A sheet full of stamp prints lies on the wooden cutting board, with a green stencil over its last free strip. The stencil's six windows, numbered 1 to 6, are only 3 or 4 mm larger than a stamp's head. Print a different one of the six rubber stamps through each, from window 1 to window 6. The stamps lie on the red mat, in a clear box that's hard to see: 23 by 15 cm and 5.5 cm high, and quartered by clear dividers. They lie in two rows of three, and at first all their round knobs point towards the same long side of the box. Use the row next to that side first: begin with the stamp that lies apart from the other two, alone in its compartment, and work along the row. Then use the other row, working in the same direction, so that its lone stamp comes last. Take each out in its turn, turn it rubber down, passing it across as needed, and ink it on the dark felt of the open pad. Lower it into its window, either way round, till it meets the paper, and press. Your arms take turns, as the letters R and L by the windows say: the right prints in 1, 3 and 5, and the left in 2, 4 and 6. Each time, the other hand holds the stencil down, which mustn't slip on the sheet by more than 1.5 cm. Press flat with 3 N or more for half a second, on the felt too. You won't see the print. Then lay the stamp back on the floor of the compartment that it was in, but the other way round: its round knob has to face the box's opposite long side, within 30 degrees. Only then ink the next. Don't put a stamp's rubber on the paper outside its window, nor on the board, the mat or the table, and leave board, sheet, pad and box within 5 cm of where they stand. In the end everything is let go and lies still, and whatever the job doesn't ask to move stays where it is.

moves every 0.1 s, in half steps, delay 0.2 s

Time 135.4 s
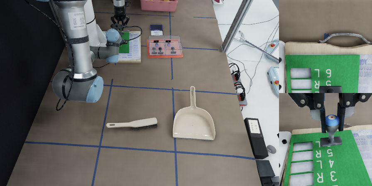C555 R469744534505575566600500492000 L465730552500599484600500503023

R496510498 L456526477
R496508498 L477530490
R496508498 L489522493
R496508498 L496514496
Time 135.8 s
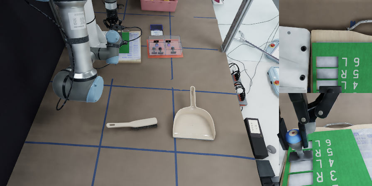C555 R469745534505574567600500492000 L456733547500599484600500503023

R496508498 L498508498
R496508496
R496508496
R496508496
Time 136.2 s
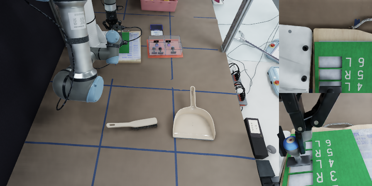C555 R469745535505574567600500492000 L456734547500599484600500503023

R496508496
R496508496
R496508496
R496508496
R496508496
R496508496
R496508496
R496508496
R496508496 L500502500
R496508496 L500506500
R496508496 L500510500
R496508496 L500512500
R496508496 L500514500
R496508496 L500512500
R496508496 L500510500
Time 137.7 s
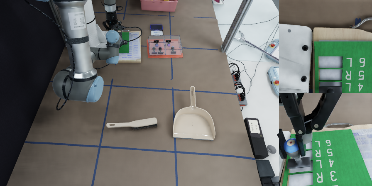C555 R469745535506574567600500492000 L456735547500599484600500503023

R496508496 L500508500
R496508496 L500504500
R496508496 L500504500
R496508496 L500502502
